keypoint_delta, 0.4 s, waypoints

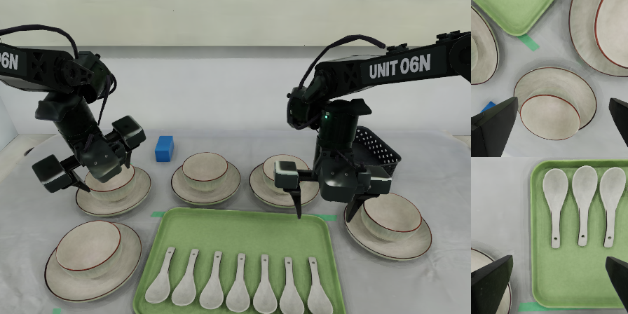R 157 411 396, -3 97 -24, -100 0 9, 82. L -255 393 483, 3 97 26, -75 19 -63, 81. Camera 552, 0 59 81, 100 0 0

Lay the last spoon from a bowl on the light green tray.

done
